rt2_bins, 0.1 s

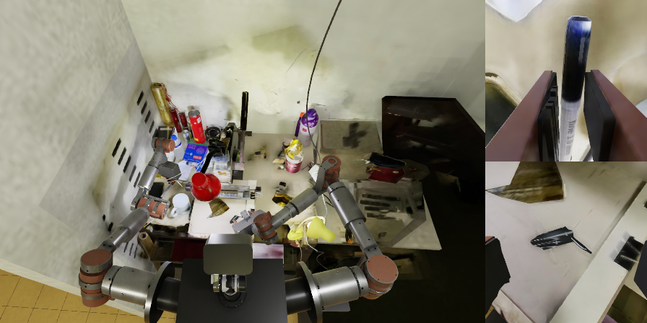R 320 -18 200, 58 37 -73, 54 -84 0, 71. L 601 380 54, -17 -6 -98, -40 -91 12, 14. Camera -181 -47 1373, 57 2 -82, 1 -100 -2

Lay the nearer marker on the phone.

0 128 128 128 128 128 128 0 125 134 129 127 130 121 223
